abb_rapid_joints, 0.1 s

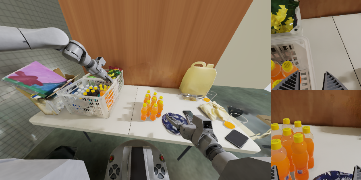R joints -144 3 8 -166 5 -24 7, 212 -252 184, 93 2 -37, 1 -100 -1, 119. L joints -56 68 122 -106 -119 48 21, 501 242 291, 59 -21 -78, -34 -94 0, 39. Base. Camera -117 23 600, 84 -1 -55, -1 -100 1
T_ROB_R: MoveAbsJ [-143.7,3.5,8.3,-166.5,5.1,-24.3,6.6], vmax, fine, tool0;
T_ROB_R: g_MoveTo 119.0;
T_ROB_L: MoveAbsJ [-56.1,68.3,121.6,-106.1,-119.2,47.9,21.4], vmax, fine, tool0;
T_ROB_L: g_MoveTo 39.4;
Set_base [0.0,0.0,0.0];

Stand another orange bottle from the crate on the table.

T_ROB_L: MoveAbsJ [-56.9,71.4,121.6,-104.4,-114.5,50.2,16.4], vmax, fine, tool0;
T_ROB_L: g_MoveTo 40.8;
